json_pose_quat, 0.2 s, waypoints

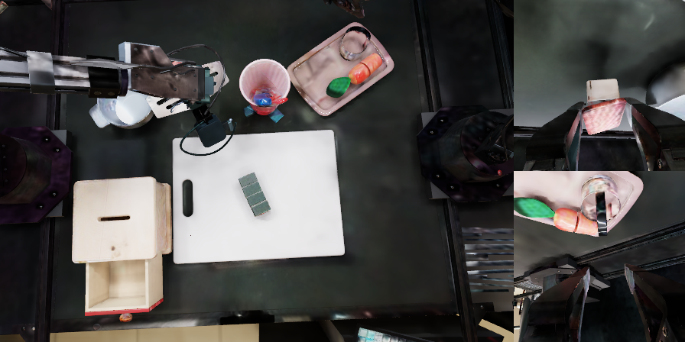R 271 -237 151, -24 -46 -85, 89 -46 -1, 35. L 164 120 60, 38 22 -90, -46 89 3, 36. Camera -134 -23 712, 17 0 -99, -5 -100 -1
{"right": {"position": [0.271, -0.237, 0.151], "rotation": [0.138, 0.822, 0.502, -0.231], "gripper": 0.035}, "left": {"position": [0.164, 0.120, 0.060], "rotation": [0.214, -0.227, 0.948, 0.067], "gripper": 0.036}}

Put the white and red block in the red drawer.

{"right": {"gripper": 0.036}, "left": {"position": [0.168, 0.109, 0.079], "rotation": [0.212, -0.226, 0.949, 0.055], "gripper": 0.030}}
